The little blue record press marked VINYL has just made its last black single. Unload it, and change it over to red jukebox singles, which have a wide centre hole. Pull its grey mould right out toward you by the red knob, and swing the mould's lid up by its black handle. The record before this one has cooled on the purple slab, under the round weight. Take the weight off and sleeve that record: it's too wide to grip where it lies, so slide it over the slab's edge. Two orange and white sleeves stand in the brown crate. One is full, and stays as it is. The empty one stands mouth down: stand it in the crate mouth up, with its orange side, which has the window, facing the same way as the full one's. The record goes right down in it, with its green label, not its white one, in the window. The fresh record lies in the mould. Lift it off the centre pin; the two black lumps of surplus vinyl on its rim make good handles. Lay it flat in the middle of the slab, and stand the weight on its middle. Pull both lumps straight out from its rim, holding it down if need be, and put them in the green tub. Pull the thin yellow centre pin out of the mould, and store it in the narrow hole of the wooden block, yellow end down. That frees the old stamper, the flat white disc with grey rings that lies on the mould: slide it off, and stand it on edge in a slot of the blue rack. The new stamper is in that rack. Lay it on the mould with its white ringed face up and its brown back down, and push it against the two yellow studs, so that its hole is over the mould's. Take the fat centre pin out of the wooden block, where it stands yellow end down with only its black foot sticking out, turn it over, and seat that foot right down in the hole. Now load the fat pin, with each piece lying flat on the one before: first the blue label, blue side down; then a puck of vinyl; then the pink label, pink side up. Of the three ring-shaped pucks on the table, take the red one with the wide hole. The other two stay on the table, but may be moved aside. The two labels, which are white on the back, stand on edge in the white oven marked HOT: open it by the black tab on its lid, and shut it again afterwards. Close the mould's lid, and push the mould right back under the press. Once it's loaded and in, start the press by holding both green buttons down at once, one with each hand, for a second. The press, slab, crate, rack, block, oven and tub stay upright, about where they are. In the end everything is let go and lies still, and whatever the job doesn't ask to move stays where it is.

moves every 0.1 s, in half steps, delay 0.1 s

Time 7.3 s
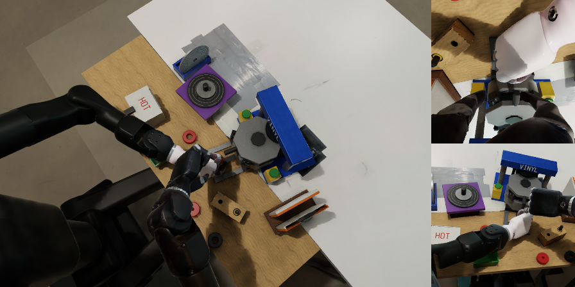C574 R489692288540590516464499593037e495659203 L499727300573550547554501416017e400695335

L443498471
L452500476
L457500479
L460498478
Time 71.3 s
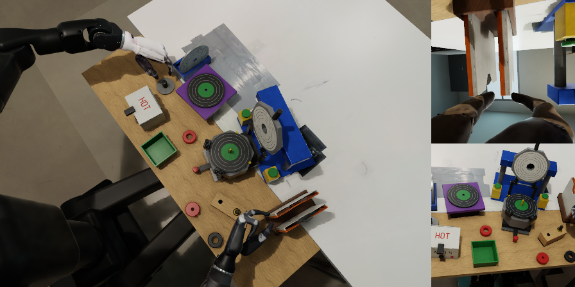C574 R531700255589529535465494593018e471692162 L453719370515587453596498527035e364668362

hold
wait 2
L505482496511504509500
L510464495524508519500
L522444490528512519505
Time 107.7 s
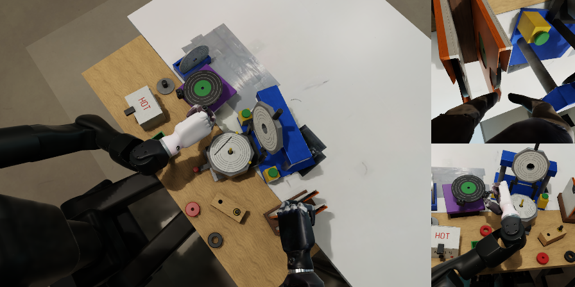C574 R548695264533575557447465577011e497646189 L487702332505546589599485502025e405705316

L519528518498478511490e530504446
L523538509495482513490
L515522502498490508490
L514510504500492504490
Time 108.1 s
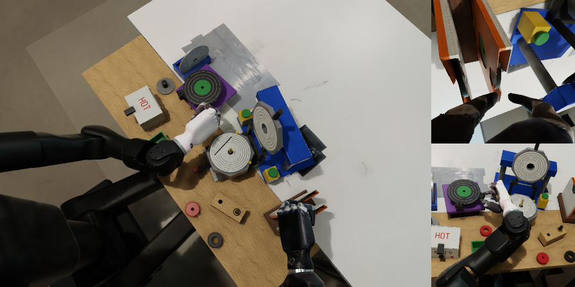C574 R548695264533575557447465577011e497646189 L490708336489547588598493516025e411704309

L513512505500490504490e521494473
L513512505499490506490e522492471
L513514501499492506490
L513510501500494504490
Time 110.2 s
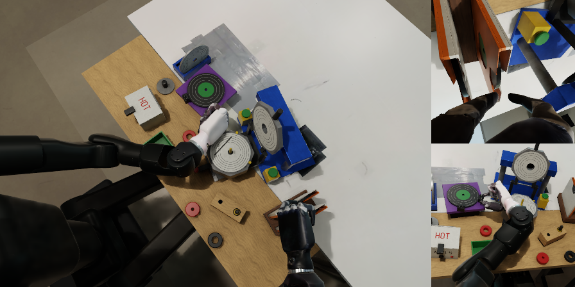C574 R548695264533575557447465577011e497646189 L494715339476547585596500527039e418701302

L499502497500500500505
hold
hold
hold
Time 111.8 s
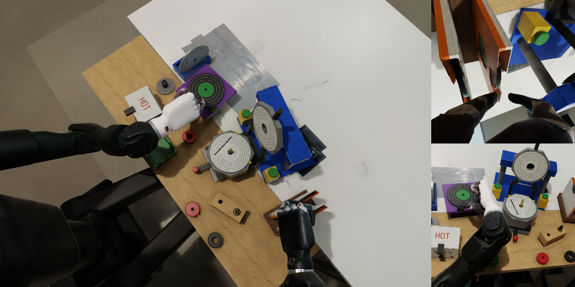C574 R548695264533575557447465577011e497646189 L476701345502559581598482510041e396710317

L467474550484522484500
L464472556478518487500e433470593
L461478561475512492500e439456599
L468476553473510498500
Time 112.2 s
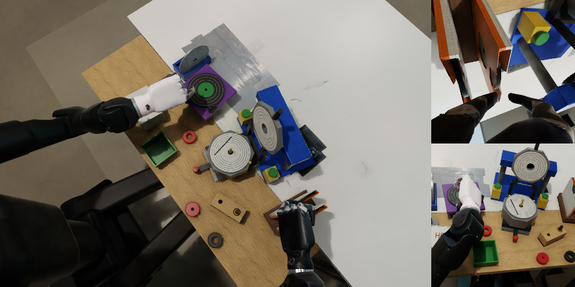C574 R548695264533575557447465577011e497646189 L471699351520572567597475499041e386707329

L474476547471508499500
L481474540468508499496
L484476539467508501500e468438569
L487480541468506502500e464432572
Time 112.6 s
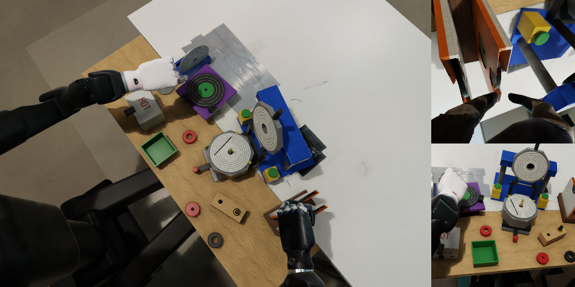C574 R548695264533575557447465577011e497646189 L468695355525586544596473498041e380699341

L485482549471506501500
L483502541467502504500
L480518537467496508500
L476536528468494511500e475474522
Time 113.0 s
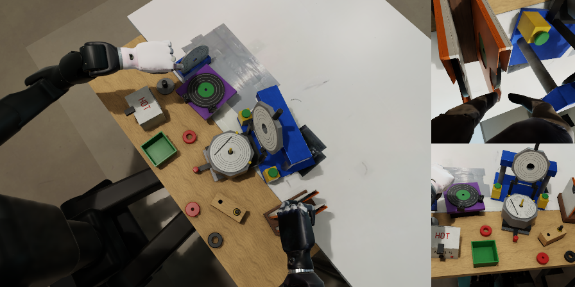C574 R548695264533575557447465577011e497646189 L465696362524595522597475502041e375692349

L475546522467492513500e472478520
L470558526468488514500
L471564525468486514500
L471564518469486512500
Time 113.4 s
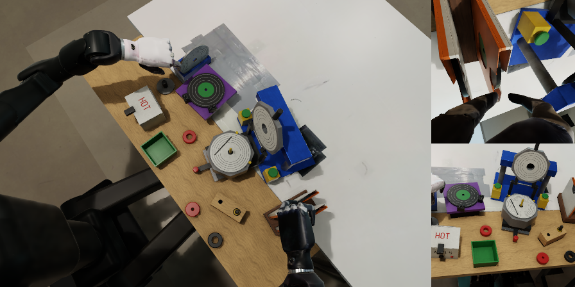C574 R548695264533575557447465577011e497646189 L461706365515599501598485512041e371690351

L475554515473488510500
L479544511477490507500e485498502
L484534507484492507500e487494506
L483526509489494507500
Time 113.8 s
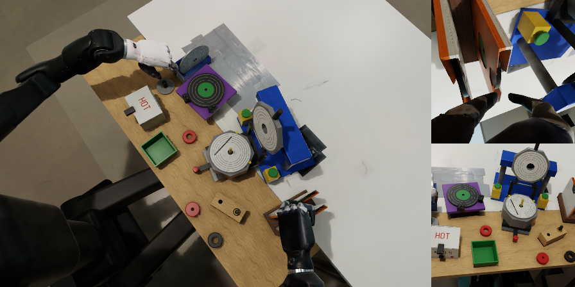C574 R548695264533575557447465577011e497646189 L457715367510599486598493521041e369691350

L485520510488494504500
L488516509491494504500
L488516504492496502500
L491512504492496502500
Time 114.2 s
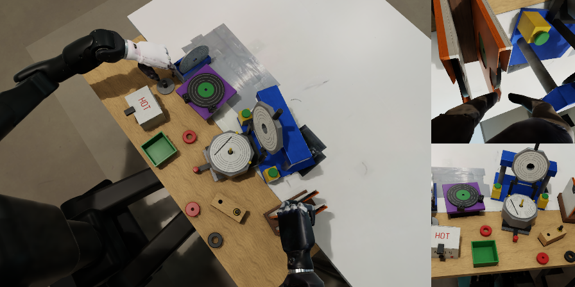C574 R548695264533575557447465577011e497646189 L455718368508598481597497524041e368691350

L490514505492496502500
L491514504492496502500
L492510502493498503500
L495504501
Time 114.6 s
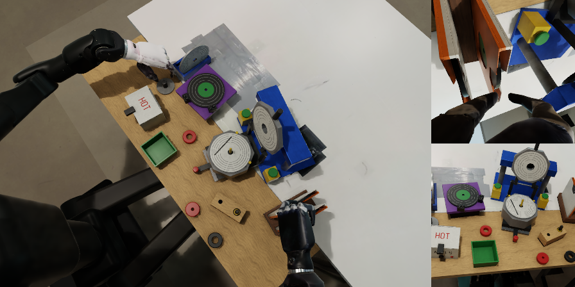C574 R548695264533575557447465577011e497646189 L454720369507597477596499527041e368691350

hold
hold
hold
L500512496
L501524494
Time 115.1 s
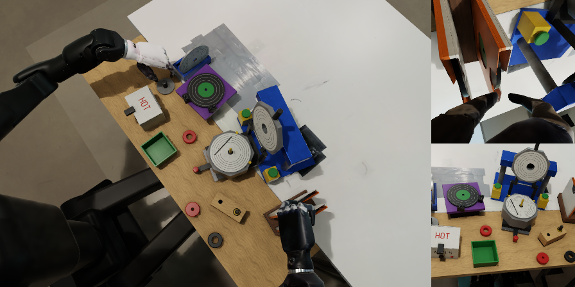C574 R548695264533575557447465577011e497646189 L453721369507597476596500527041e368692350

L502530492
L502534489
L501528491
L500520493
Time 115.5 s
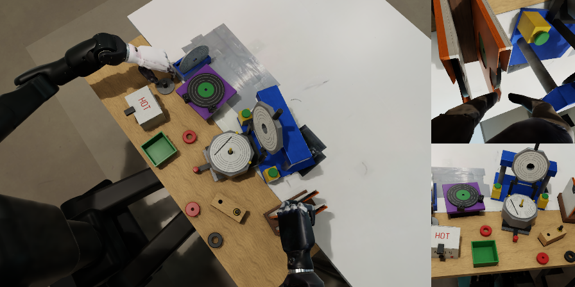C574 R548695264533575557447465577011e497646189 L454726368507597475596500527041e368693349

L501510498
L501504498
L500502500501500498461
L501500498501500498461
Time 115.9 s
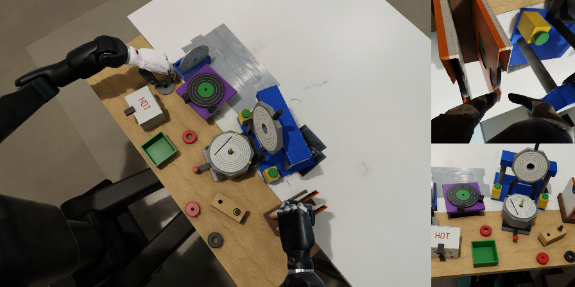C574 R548695264533575557447465577011e497646189 L453727367507597475596500527018e367694348

L501502498500500500488
L500502500500500500488
L500500500500500500488
L501482498
L501464498
L502450501
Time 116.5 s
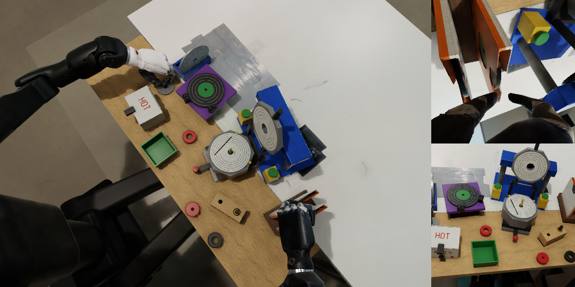C574 R548695264533575557447465577011e497646189 L453727366505597475596502527018e368694348

L507438504
L504454509
L503474507e495482513
L500488504e494488510
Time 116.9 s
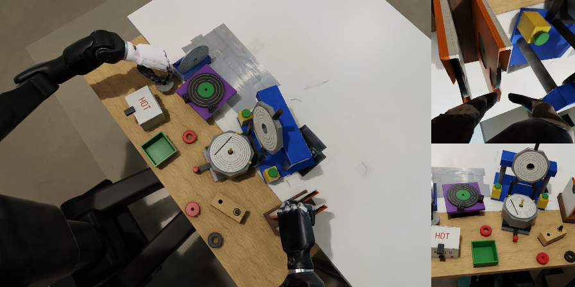C574 R548695264533575557447465577011e497646189 L453720366506596474596501527018e368692350

L501490505
L504488505
L504488505
L502490504
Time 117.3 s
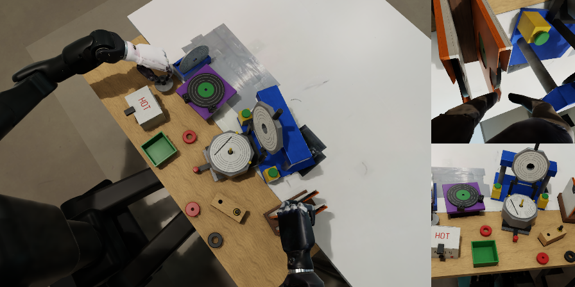C574 R548695264533575557447465577012e497646189 L453720367506597475596501527018e367691351

L501494503
hold
hold
hold
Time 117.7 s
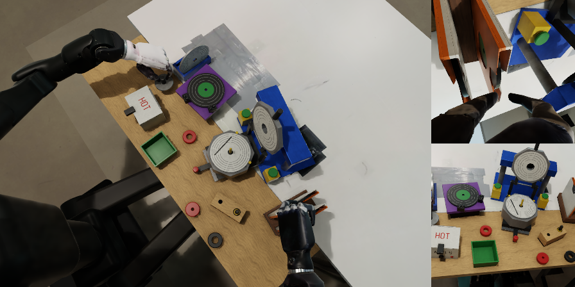C574 R548695264533575557447465577012e497646189 L453719367506597475596501527018e369689351

L520456493
L538412488501496498490
L557382483
L562380481503498495490
L569416478502496497490e563436519
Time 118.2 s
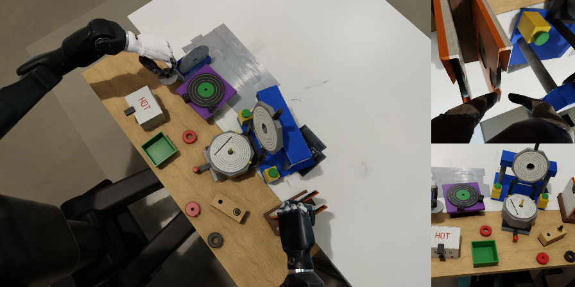C574 R548695264533575557447465577012e497646189 L461701365508596475595500531018e376683354

L575446475e563446512
L571468475503498502490
L548478487
L552502480
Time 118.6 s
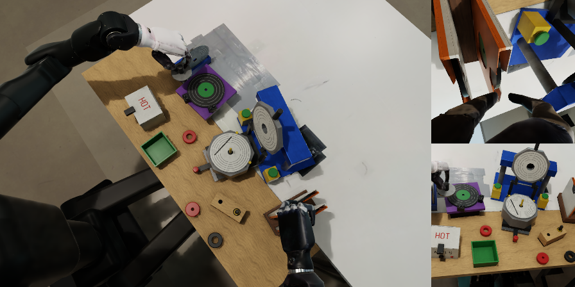C574 R548695264533575557447465577012e497646189 L474692361510597476594498533018e387676355

L556528480501498503490
L558536477
L538524479e532498486
L526522488
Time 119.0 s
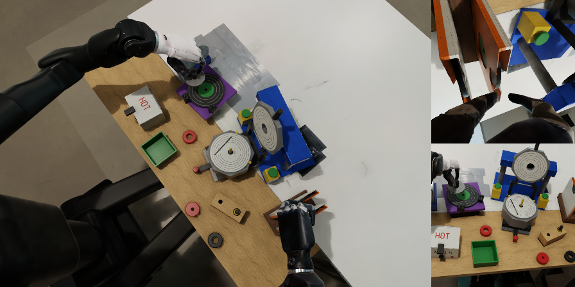C574 R548695264533575557447465577012e497646189 L483698358509597476594499534018e395676352

L520530493502498501490
L517534494
L515532490
L511528493
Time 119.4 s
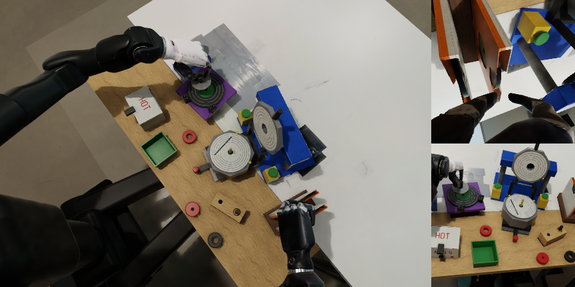C574 R548695264533575557447465577012e497646189 L486701357510597477594499535018e397677350

L509524496
L509522493
L509522493
L509522493
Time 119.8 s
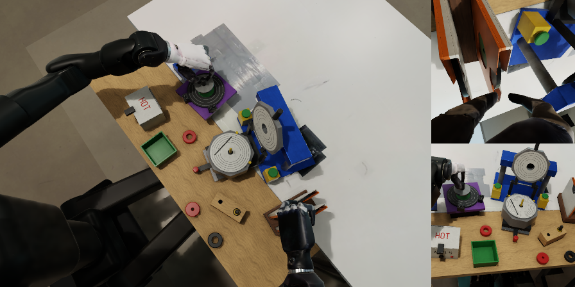C574 R548695264533575557447465577012e497646189 L488704357510597477594499535018e399678349

L506520494
L503516495
L502510497e506510490
L501508498
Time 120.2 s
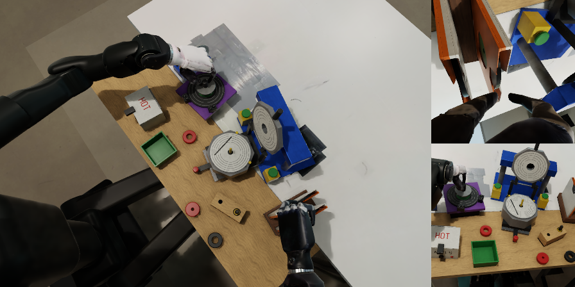C574 R548695264533575557447465577012e497646189 L489706357510597478593498535018e399679348

L499508495
L499510495
L498508496
L499506497
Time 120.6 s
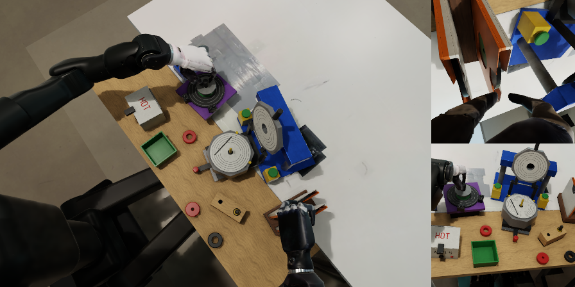C574 R548695264533575557447465577012e497646189 L489706357510597477594499535018e400679347

L498504499
hold
hold
hold
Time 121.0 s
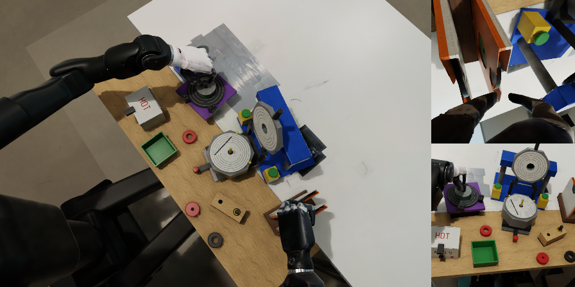C574 R548695264533575557447465577012e498645189 L489707356509597477594499535018e400680347

hold
R481494524497500501505 L501504498
R463490546494500499505 L501508498
R452478560496498500500 L499510497
R450476564496498500506 L498512499
R452476560495500497506 L500512500
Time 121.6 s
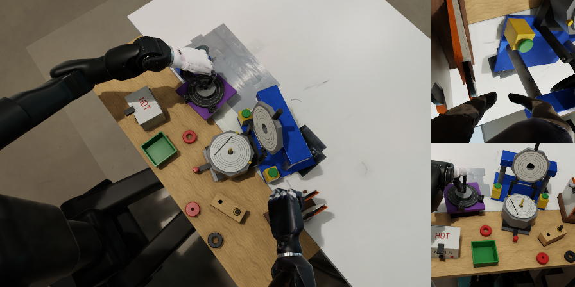C574 R541694273534578553448469579014e498641190 L488708356509597477594500535018e400681347

R451478562497500498505 L501510498
R448484564498500499507 L501508498
R448490567497500498506 L502506501
R444496567496500500505 L502506501
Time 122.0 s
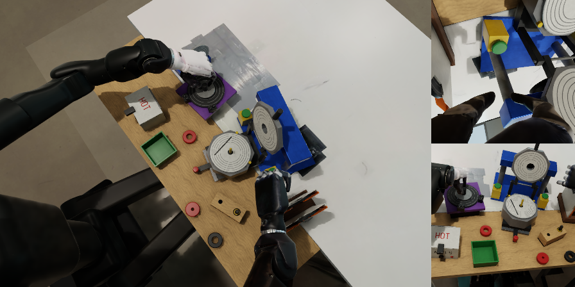C574 R533692284537579549449473582018e498638194 L488710356509597477594500535018e399682346

R443500568498500499507 Le503510490
R443506568498500499506 Le505510491
R441510567497500501505
R441512567499502502507 L500500500500498500528
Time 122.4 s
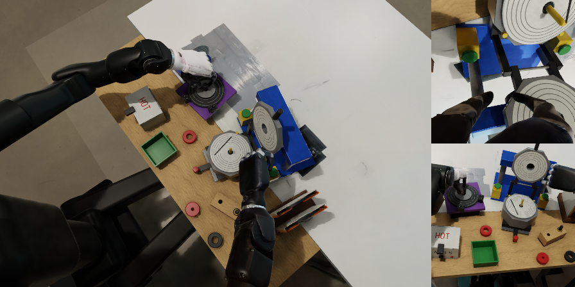C574 R525693295539580546452475584021e498637201 L489711356509597477594499535018e400683345

R440510569499502502506 L500500500502498501528
R441514567499502502505 L500500500502500501518
R440512569499502502507 L498484503500500500505
R438514568499504502506 L496468507
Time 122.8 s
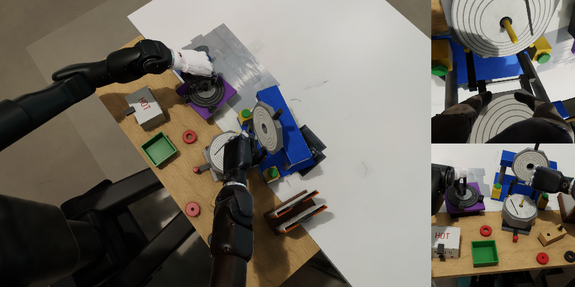C574 R516695306541580544455476586026e496640211 L489710356509597478594499535035e400682345

R438514568499504502505e485534556 L497458510
R437520567500502504505e483544555 L508468526500498500473
R439532564500504507505 L516484540498498499473
R443544557497506505500 L518492544498498499487
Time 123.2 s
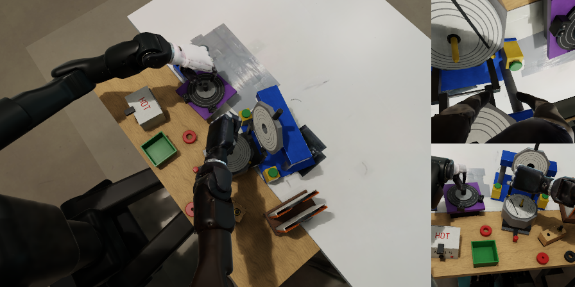C574 R507697318542580542460475588029e493645221 L490705359508597477594500534012e402679346

R442542558500506504500 L518516536498498499492
R442538558500506504500e469558556 L518536529498498499491
R446538552499506506500e467560548 L513546522
R454536538499504509500 L507538511
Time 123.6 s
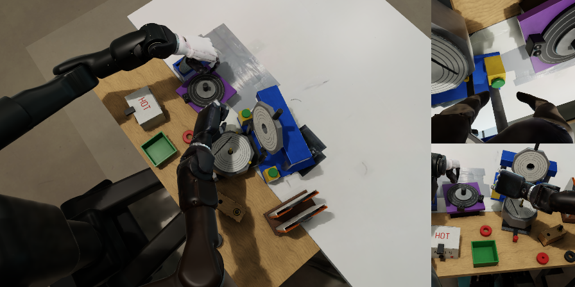C574 R499701329543581540466474590029e489652231 L493710366510597477593499536000e405676346

R462534529499502506500 L504520505
R473524526498504503500 L503504502
R477518523e479538520
R479514520500502504500e481540512
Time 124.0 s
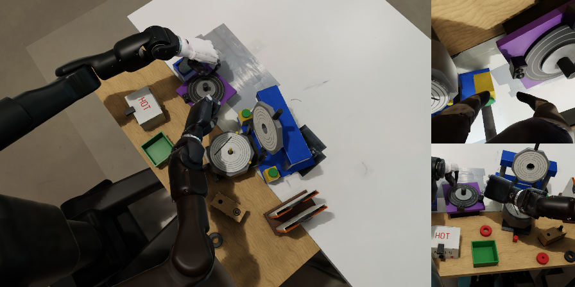C574 R495705333543582538468474591029e485658236 L493712367509597476593500536000e406676345

R479522511500502507500
R484524507
R487516511499502502500
R488512512
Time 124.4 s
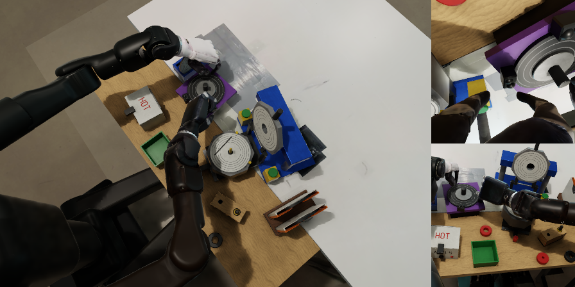C574 R492708335541583538470473592029e482662238 L493712367510597476593500536000e406676345

R488510512499502502500e485526510
R490508508e488524504
R490512501
R495510497
